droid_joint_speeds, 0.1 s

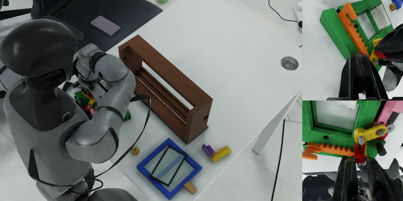R joints -103 11 88 33 -85 -59 2, 190 148 58, 1 25 -97, -100 7 0, 14. L joints -28 72 -40 13 -51 27 -64, 215 175 38, 1 -78 -63, -70 -45 55, 0. Camera -168 -475 1054, 40 38 -84, 69 -72 0

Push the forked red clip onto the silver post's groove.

[0.00, 0.00, 0.00, 0.00, 0.00, 0.00, 0.00, 1.00, -0.02, 0.01, -0.01, -0.04, -0.01, 0.03, 0.04, 1.00]
